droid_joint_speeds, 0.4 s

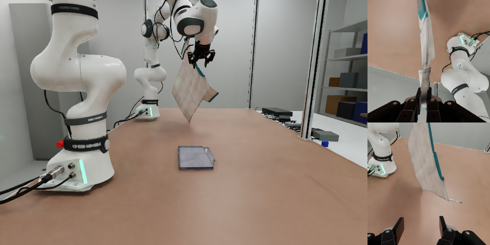R joints 113 -11 -63 -122 45 145 -87, 373 9 402, -6 76 -65, 98 17 11, 60. L joints -77 3 30 -70 19 39 28, 299 320 598, -24 56 -80, -90 -43 -3, 12. Camera 331 -1159 340, -4 98 -21, 100 4 0

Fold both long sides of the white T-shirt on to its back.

[0.05, -0.02, -0.05, 0.00, -0.03, -0.01, 0.01, 0.33, 0.00, -0.01, 0.00, -0.01, 0.00, 0.00, 0.00, 1.00]
